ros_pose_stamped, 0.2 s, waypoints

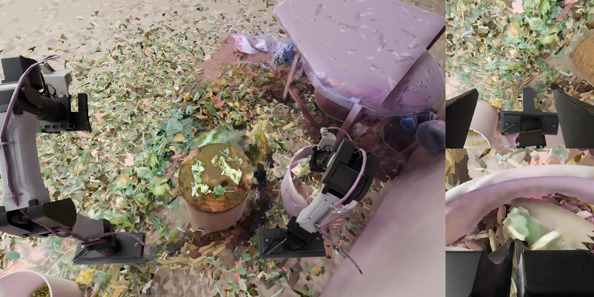R 315 -450 257, 65 9 -75, -4 -99 -16, 2. L 274 360 602, 50 2 -87, 2 -100 -1, 87. Camera -162 -48 1218, 50 -3 -86, -3 -100 2
right_pose: {position: {x: 0.3147, y: -0.4498, z: 0.2573}, orientation: {x: -0.935, y: 0.045, z: -0.344, w: 0.066}}
right_gripper: {position: 0.0016}
left_pose: {position: {x: 0.2735, y: 0.3600, z: 0.6019}, orientation: {x: -0.966, y: -0.011, z: -0.256, w: 0.006}}
left_gripper: {position: 0.0870}

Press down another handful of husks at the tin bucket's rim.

right_pose: {position: {x: 0.2989, y: -0.4448, z: 0.2220}, orientation: {x: -0.944, y: 0.048, z: -0.319, w: 0.067}}
right_gripper: {position: 0.0012}
left_pose: {position: {x: 0.2736, y: 0.3601, z: 0.6021}, orientation: {x: -0.966, y: -0.010, z: -0.257, w: 0.006}}
